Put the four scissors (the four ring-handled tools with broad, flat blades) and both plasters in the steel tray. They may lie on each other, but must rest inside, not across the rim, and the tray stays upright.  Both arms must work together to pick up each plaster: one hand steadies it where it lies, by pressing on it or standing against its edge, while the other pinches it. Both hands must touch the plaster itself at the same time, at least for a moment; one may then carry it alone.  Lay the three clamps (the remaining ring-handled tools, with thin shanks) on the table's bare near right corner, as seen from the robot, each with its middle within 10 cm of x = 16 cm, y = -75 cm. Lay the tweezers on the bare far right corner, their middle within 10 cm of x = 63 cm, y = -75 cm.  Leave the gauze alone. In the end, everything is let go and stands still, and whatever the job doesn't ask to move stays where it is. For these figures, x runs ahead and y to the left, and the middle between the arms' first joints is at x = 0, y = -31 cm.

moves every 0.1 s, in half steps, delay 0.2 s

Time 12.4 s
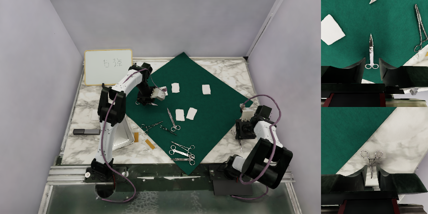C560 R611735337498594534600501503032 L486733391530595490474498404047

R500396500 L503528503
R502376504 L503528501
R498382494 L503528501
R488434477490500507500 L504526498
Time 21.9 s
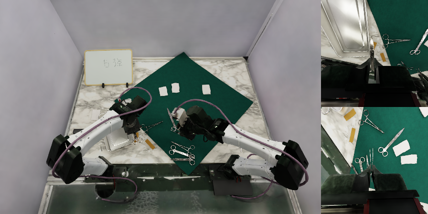C560 R529715333441575529550505587007 L472716338490596528592498539012

R464410553529504527493 L482572499504476509490
R465414550528504525493 L486560502504484509490
R471430543525504522493 L489550505506490508490
R478454531518502516493 L488542503504494509490
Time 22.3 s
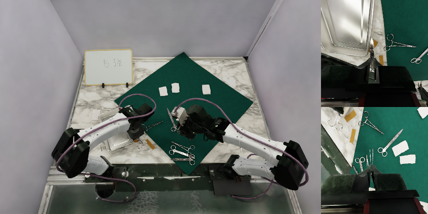C560 R528712335440574531550504587007 L473725335485596524584499555012

R485478520511502511493 L486538502504494509490
R492492512506502504493 L483534501502496510490
R496498506 L482532499503496512490
L481528497501496513490
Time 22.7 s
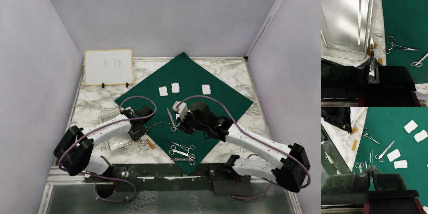C560 R525705339434566537550501586007 L474729336486596525583498556012

R500504500 L480524493501496513490
R501506497 L480520493499496513490
R501506497 L479518492499496513490
R501506497 L477516492499496513490
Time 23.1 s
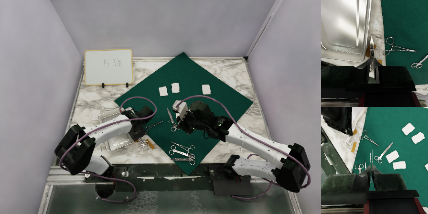C560 R525704340434564539551500586007 L474731337486595526583497556012

R501506497 L477516492499496513490
R501506497 L480514493500496511490
R502506499 L486510493499498509490
R502506499 L491504495
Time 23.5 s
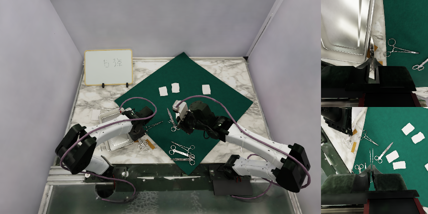C560 R525704340434564539551500586007 L473732337483595526582499558012

R502504499 L497500497
R501504497 L497500497
hold
hold
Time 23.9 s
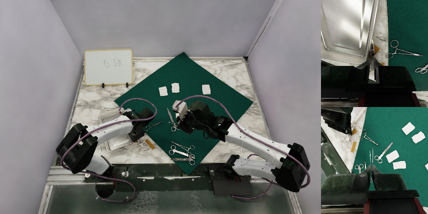C560 R525704340434565539551500586007 L472733337480594526581501558012

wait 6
R497504503 L499504498
R495508509499504498493 L499508498
R475522539498512496504 L499510498500500500519
R457530566498520496500 L500510500499500498519
R434536605499532498514 L503508503499500498517
R419530631502540504511 L503504503
